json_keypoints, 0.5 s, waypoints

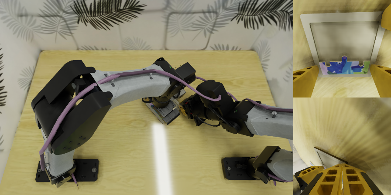R 220 -88 16, 38 47 -80, -69 -43 -58, 0. L 213 0 17, 0 0 -100, -78 -63 0, 90. Camera 9 53 633, 37 -1 -93, -1 -100 1
{"right": {"points": [174.4, -145.3, 111.6, 226.5, -84.1, 22.0, 212.8, -92.8, 10.3]}, "left": {"points": [213.7, 0.4, 136.6, 170.8, -34.2, 16.7, 255.9, 34.8, 16.4]}}

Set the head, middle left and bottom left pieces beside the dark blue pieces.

{"right": {"points": [175.4, -144.2, 112.5, 226.8, -83.6, 22.0, 212.9, -92.4, 10.5]}, "left": {"points": [211.9, 1.7, 145.9, 174.7, -33.4, 26.2, 253.2, 30.2, 25.7]}}
